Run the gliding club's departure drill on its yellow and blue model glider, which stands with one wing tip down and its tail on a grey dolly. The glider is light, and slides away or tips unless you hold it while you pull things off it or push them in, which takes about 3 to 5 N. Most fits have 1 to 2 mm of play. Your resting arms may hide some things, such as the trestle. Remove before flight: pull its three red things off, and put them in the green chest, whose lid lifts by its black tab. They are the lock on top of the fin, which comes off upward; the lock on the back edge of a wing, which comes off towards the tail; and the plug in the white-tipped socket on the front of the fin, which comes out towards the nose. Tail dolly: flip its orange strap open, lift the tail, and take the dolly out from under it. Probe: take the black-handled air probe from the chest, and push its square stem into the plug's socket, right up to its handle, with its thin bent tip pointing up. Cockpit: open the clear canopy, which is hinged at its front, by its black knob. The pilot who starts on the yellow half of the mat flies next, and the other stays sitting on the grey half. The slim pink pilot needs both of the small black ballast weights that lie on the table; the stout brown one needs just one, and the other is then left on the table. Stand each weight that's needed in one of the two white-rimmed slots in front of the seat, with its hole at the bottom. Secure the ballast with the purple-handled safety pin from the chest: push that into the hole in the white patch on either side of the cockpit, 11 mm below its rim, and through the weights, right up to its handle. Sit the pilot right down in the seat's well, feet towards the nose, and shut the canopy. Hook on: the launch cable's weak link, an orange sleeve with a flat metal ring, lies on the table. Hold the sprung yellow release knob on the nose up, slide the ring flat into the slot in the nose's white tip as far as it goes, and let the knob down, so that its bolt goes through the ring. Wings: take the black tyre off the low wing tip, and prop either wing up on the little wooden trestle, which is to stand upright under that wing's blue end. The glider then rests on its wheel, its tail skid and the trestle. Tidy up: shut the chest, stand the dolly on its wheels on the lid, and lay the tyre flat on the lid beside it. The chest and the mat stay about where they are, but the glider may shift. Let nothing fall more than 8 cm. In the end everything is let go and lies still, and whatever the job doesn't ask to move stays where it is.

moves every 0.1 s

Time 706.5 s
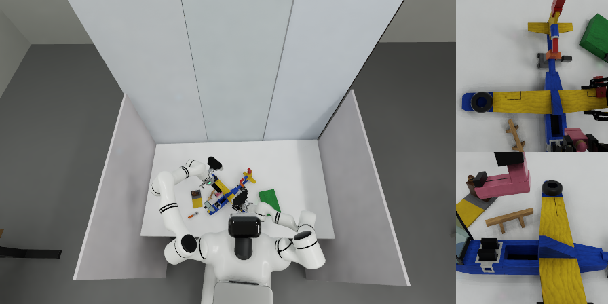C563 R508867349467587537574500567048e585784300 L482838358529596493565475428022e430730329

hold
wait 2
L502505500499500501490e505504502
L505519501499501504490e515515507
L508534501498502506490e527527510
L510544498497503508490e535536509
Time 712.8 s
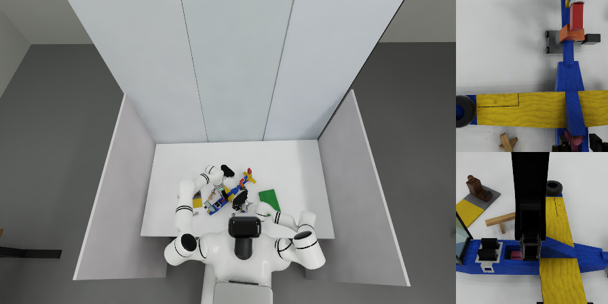C563 R508867349467587537574500567048e585784300 L488864357512598487566482427032e449757330

L500497501
L501498500
hold
hold
hold
hold
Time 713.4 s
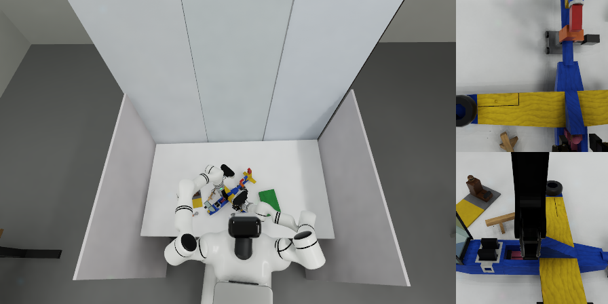C563 R508867349467587537574500567048e585784300 L488864357512598487566482427032e448756330

L501487501499498498500e493494501
L502457501496495494500e478480503
L500434502495494492500e468469503
L498443502497496494500e474473501
L499473500499499497500e489487500
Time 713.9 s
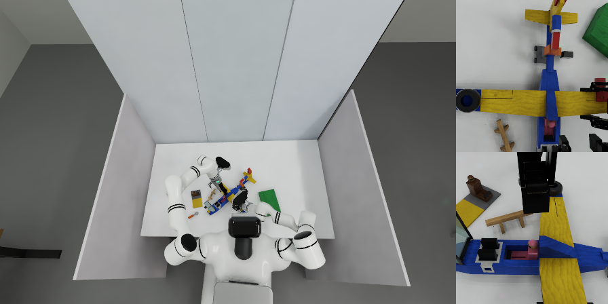C563 R508867349467587537574500567048e585784300 L488842357522596483569473433032e438747331

L500494498
hold
hold
hold
L496502501e498501499
L488505503502498499500e487501495
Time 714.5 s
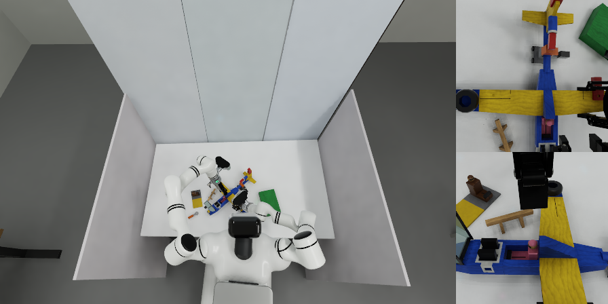C563 R508867349467587537574500567048e585784300 L487842357523596483569472433032e436746330

L475510506505496498500e472502488
L462514505508496497500e459502480
L451516500509495497500e450500472
L444515491509494497500e447497463
L441514481510494497500e446493454
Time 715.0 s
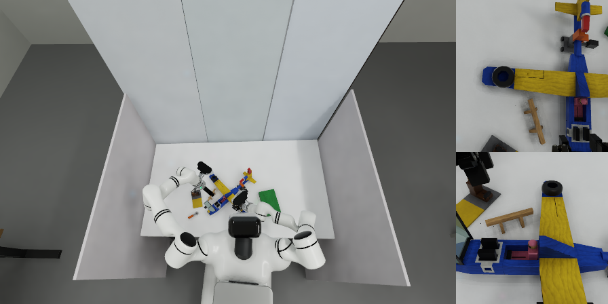C563 R508867349467587537574500567048e585784300 L466848357529596500572478435032e415745317

L442511470510495498500e450488447
L446506458508495498500e456482443
L454499451507495498500e465477442
L465494446505495498500e474473445
L476490447504495498500e483471450
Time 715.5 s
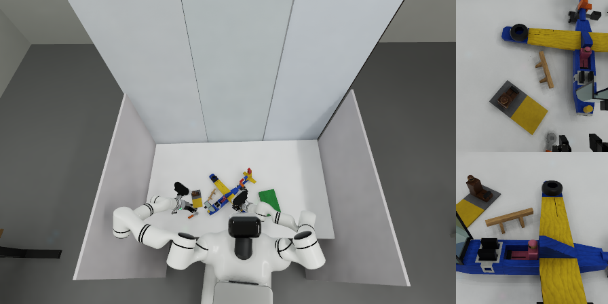C563 R508867349467587537574500567048e585784300 L444848334533593515576483437032e396735290

L485487451503495499500e490471458
L491486459502496499500e495473467
L496488470502498499500e499479477
L498493482e500487487
L500497493e500495495
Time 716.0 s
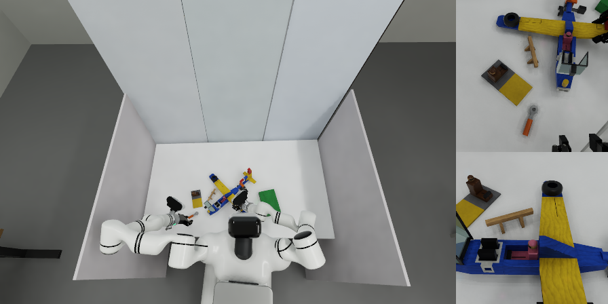C563 R508867349467587537574500567048e585784300 L441843318533592520579484440032e393724276

hold
hold
hold
hold
L498501504501499500500e500502499
L493504512504497500500e499505499
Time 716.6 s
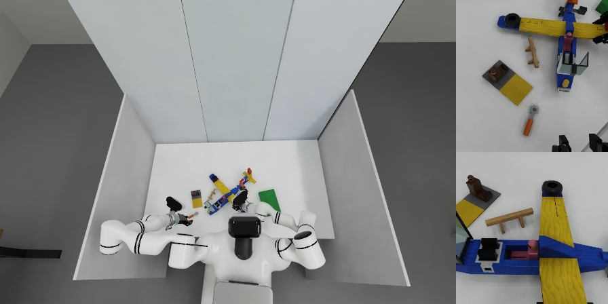C563 R508867349467587537574500567048e585784300 L440843319533592522579485441032e393725276

L486508524508495501500e499509500
L482510532510493501500e499514501
L481510538513494501500e499518501
L482509541515494500500e499521502
L487508539516496498500e500523502
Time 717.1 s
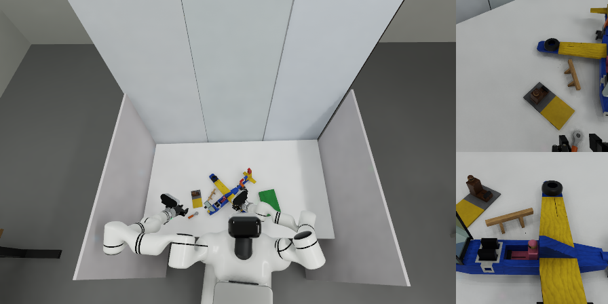C563 R508867349467587537574500567048e585784300 L431847338529584545586498449032e393733276

L494505534516497495500e501525502
L506501527517504495500e502529496
L516501516515505492500e503528498
L525501505512507490500e504527501
L533500494509510488500e505525501
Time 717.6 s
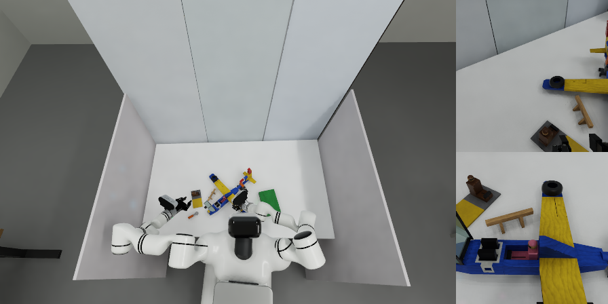C563 R508867349467587537574500567048e585784300 L438847348544565562582499443032e394745277

L537500484506512487500e506524501
L537501477503512487500e506522501
L536500473501511488500e506519501
L530500473500510490500e505515501
L523500477499508492500e504511501
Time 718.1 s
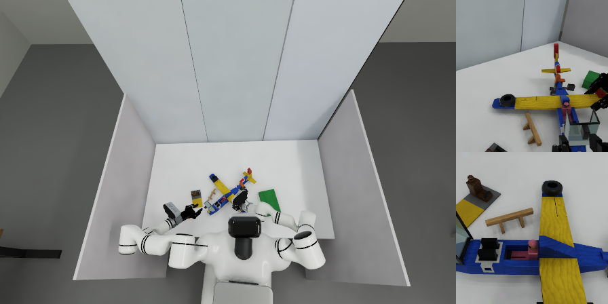C563 R508867349467587537574500567048e585784300 L455846336567551554568484429032e397755278

L513501486499505496500e503507500
L506501495e501503500
hold
hold
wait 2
L501501501
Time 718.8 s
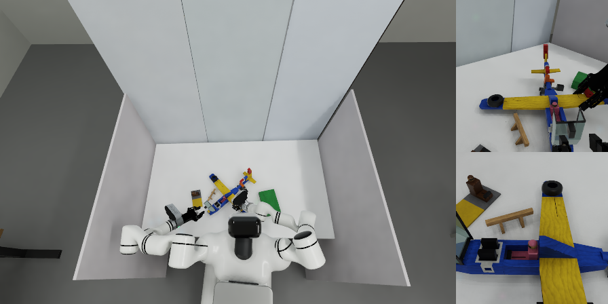C563 R508867349467587537574500567048e585784300 L457847333570549551566482427032e398756278

L503502503
L504503504500500499495
L504503504500500499495e502507493
L504502503500500500495e502506490
L503503502
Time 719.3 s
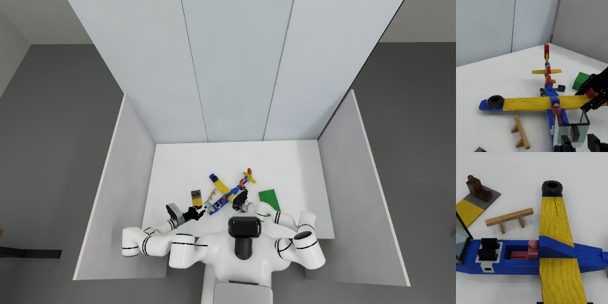C563 R508867349467587537574500567048e585784300 L459848335570549551566482427027e399759276

L503502501
L503501501
L503502502e502505494
L504502502e502505494
L502503501
